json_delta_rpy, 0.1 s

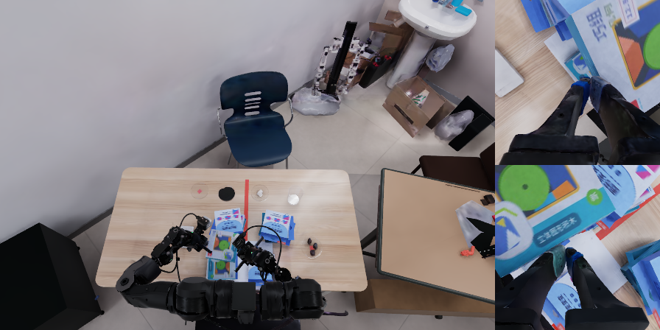R 215 39 168, 41 47 -78, 78 -62 4, 0. L 236 177 174, 14 -38 -91, -59 -78 23, 0. Camera -87 3 1370, 50 1 -86, 1 -100 0

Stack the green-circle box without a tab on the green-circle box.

{"right": {"position": {"x": -8.4, "y": 0.9, "z": -10.6}, "rotation": {"roll": -0.1, "pitch": -0.6, "yaw": 1.1}}, "left": {"position": {"x": -11.0, "y": 1.0, "z": -11.3}, "rotation": {"roll": -0.4, "pitch": -0.1, "yaw": 1.7}}}
